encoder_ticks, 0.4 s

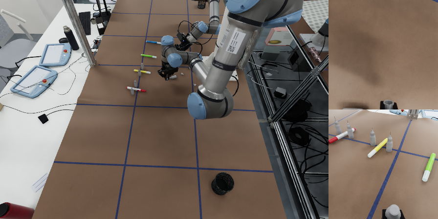R joints 5 -64 97 -59 51 60, 352 -52 59, 67 23 -71, 33 -94 0, 20. L joints -29 -119 -99 -95 -110 -182, 395 171 51, 1 0 -100, 94 35 1, 15. Camera 383 1114 1006, 2 -57 -82, -100 -3 0
2102,1315,3154,1380,2634,2727,20,1717,695,926,970,797,-26,15

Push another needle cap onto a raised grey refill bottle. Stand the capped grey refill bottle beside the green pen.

2104,1312,3160,1381,2639,2720,0,1715,699,921,966,795,-25,0
